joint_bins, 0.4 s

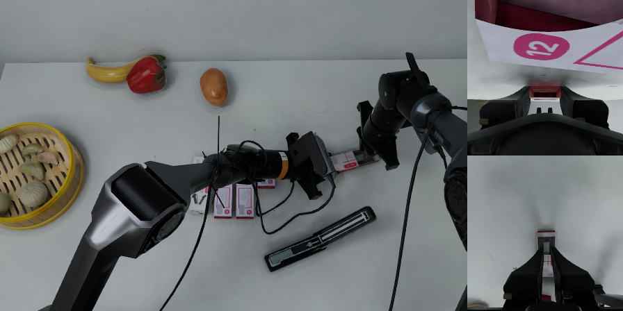R joints 8 119 -82 -1 59 82, 389 -240 40, 0 0 -100, -96 -29 0, 12. L joints -42 135 -85 67 -29 -46, 366 -161 17, 24 -81 -54, 96 29 -1, 36. Camera 3 2 830, 43 4 -90, 3 -100 -3

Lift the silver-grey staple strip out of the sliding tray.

132 131 130 128 123 130 26 128 128 128 128 128 128 89
